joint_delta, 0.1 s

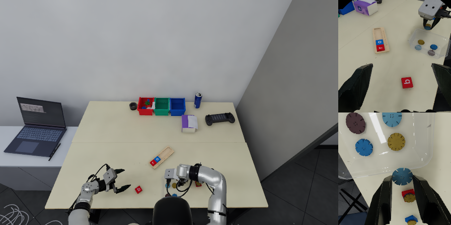R joints -105 -33 97 3 74 69 24, 275 -61 69, 2 -1 -100, 98 -19 2, 28. L joints -57 102 -84 7 -85 -22 -60, 269 226 164, 43 -80 -42, -88 -48 2, 83. Camera -48 17 1029, 65 -2 -76, -3 -100 0

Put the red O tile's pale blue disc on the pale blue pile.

R484596498570487495526495 L500500500500500500500501
